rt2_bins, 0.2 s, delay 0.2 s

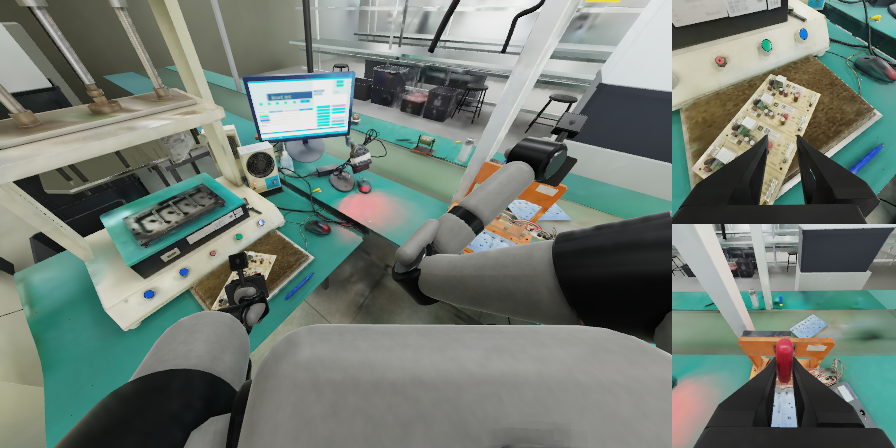R 563 -454 345, 71 -57 -42, -63 -77 -3, 18. L 394 325 46, 74 26 -62, 33 -94 -1, 35. Base. Camera 63 59 640, 70 1 -72, 1 -100 0

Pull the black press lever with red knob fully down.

0 122 133 117 121 122 128 218 128 128 128 128 128 128 153 128 128 128
